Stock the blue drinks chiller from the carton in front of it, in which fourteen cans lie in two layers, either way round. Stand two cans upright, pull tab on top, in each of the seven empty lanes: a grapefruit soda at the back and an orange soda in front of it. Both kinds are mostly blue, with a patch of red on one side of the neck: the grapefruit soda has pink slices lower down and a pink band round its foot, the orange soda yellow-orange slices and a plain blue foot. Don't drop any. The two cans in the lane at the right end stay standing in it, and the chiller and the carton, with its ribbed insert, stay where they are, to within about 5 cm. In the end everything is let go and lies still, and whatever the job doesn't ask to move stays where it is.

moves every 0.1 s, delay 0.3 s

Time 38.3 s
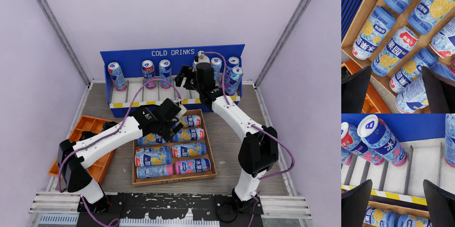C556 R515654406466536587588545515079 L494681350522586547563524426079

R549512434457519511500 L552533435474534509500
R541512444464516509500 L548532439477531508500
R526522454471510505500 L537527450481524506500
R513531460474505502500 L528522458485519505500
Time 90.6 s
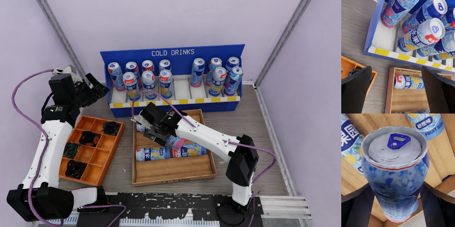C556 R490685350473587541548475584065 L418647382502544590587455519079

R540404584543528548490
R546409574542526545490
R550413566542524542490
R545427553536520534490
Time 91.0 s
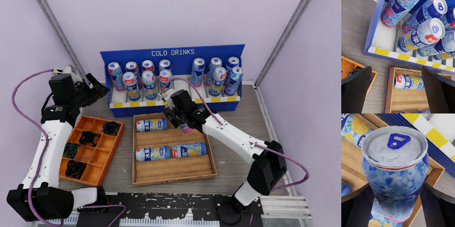C556 R507676372468566568577476559065 L418647382502544590587455519079

R538439542530516526490
R518440528526509520490
R503440518524503516490
R493441511522500514490
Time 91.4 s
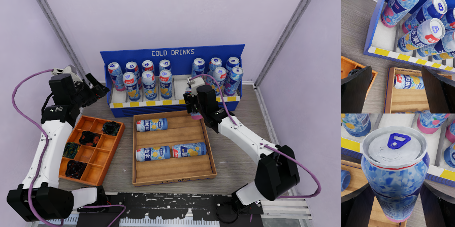C556 R529672390480542588595488528065 L418647382502544590587455519079

R492444509521500512490
R494446508520500511490
R494447508520500511490
R494448507519500510490
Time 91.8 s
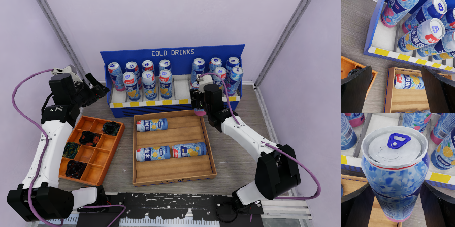C556 R531671393481538591597491524065 L418647382502544590587455519079

R495450507518500509490
R495456507516500508490
R495466507513500506490
R495478507509500504490
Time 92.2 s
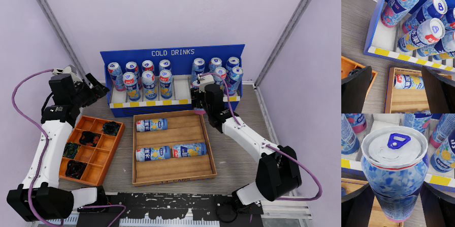C556 R531666393480532593597493523065 L418647382502544590587455519079

R496488506506500503490
R497493505504500502490
R498496504
R499500503
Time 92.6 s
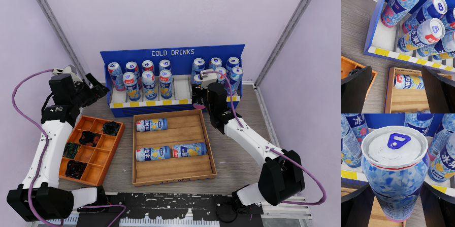C556 R530659394479523595597495523065 L418647382502544590587455519079

R499503502
R499505501
R500506501
R499506501
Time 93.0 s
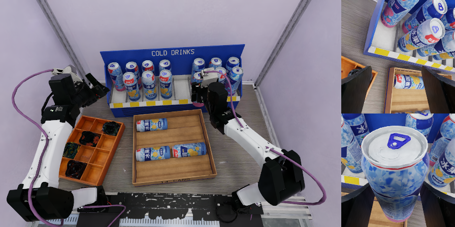C556 R529656395478518596597496523065 L418647382502544590587455519079

R500506501
R500505501
R500505501
R500505501
R500503500
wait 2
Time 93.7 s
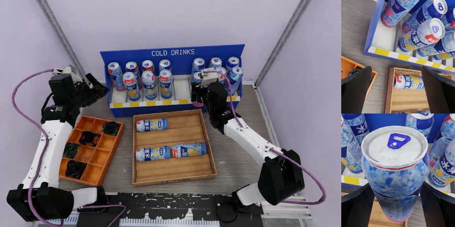C556 R529657395478519596597496523065 L418647382502544590587455519079

hold
R496492510504500502490
R491483521509500504490
R484483537512501505490
R479480550514501506490
R472477565515501507490
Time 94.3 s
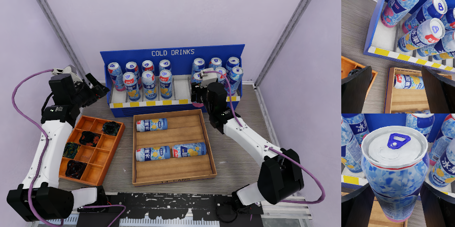C556 R529658396478519596597496523065 L418647382502544590587455519079

R468476574515501507490
R468478574513501506490
R470482568511501505490
R476481555511501505490
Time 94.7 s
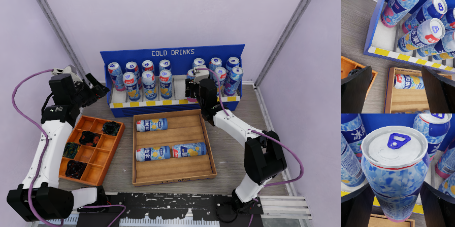C556 R522664410478516596597496523065 L418647382502544590587455519079

R480479547512501505490
R489495529509501504490
R494508517508501503490
R500511506506501502490
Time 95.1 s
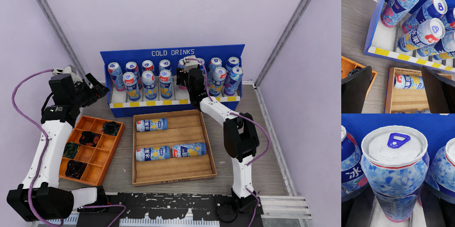C556 R513667432478509597597498522065 L418647382502544590587455519079

R501511502504501502490
R503528498497501498490
R504547496490501495490
R505562494485501493515
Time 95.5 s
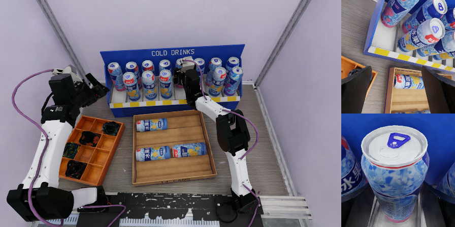C556 R510672438478505597597499522065 L418647382502544590587455519079

R506578491480501490515
R507564488483501492515
R509551484486501493500
R507547468485499491500
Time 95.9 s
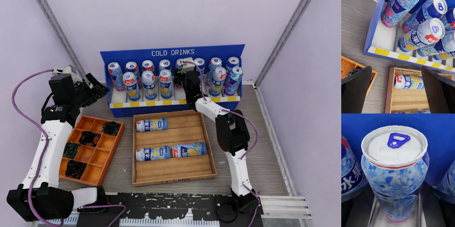C556 R510672438478502597597499522071 L418647382502544590587455519079

R504538455485497490500
R506534438481492483500
R509528430478488477500
R512528424475484471500
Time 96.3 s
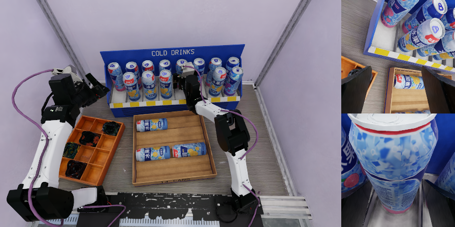C556 R511680434477508597597498523080 L418647382502544590587455519079

R514535420470482466500
R503543417467479464500
R492549413466476462500
R482555409465473461500
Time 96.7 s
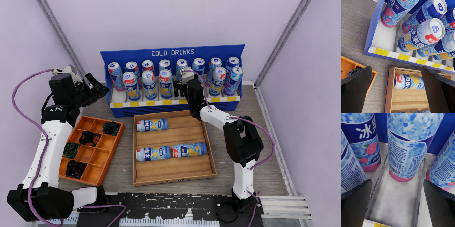C556 R512675416470519593594487533080 L418647382502544590587455519079

R478555408465471461500
R479552407466470460500
R483547404467469460500
R487549401467468459500
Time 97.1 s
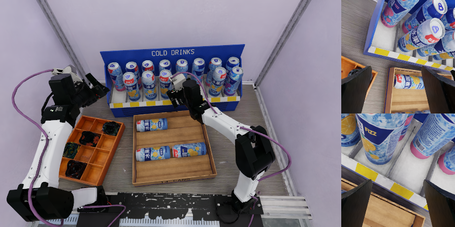C556 R504676399460541582581474553080 L418647382502544590587455519079

R490554398466467458500
R493560399465466456500
R496565398465466454500
R496563399468467455500
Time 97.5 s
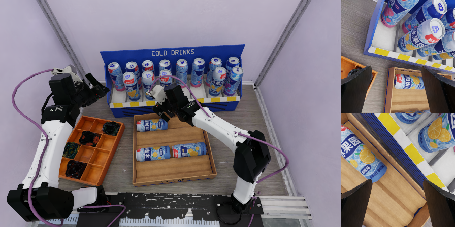C556 R489677378452563560555468577080 L418647382502544590587455519079

R496557401471467458500
R498548414477472464500
R502541429481477470500
R519534452485485474500
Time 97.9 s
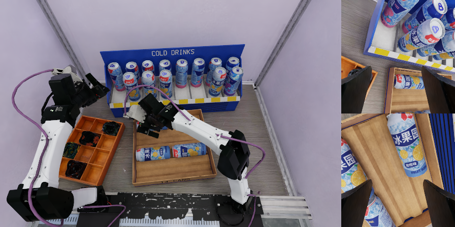C556 R471686353457586529514475596080 L418647382502544590587455519079

R531528469487492478500
R539524480489496479500
R538522483490497481500
R536521484490497481500
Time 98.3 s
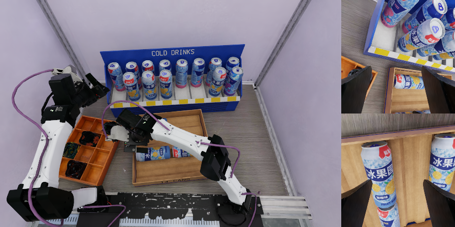C556 R461691339462591516494481598080 L418647382502544590587455519079

R536521485490497482500
R534520484490498483500
R531517486491499485500
R528513488493499487500
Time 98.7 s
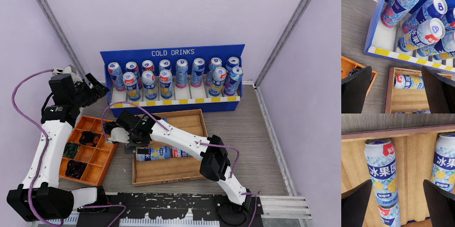C556 R462692338464592514492482598080 L418647382502544590587455519079

R523510489494500489500
R519507490496500491500
R515506491496500493500
R511504494498500495500
